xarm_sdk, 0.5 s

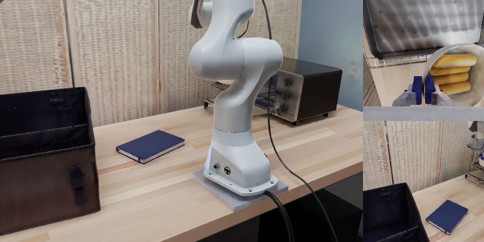R 463 -311 211, -17 5 -98, -98 8 17, 4. Camera -722 610 549, 80 -48 -36, -52 -86 0
arm.set_servo_cartesian([462.7, -311.2, 211.3, 170.2, 2.4, -94.9])
arm.set_gripper_position(42)

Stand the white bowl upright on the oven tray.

arm.set_servo_cartesian([473.9, -388.2, 187.0, 167.1, 0.6, -91.6])
arm.set_gripper_position(0)
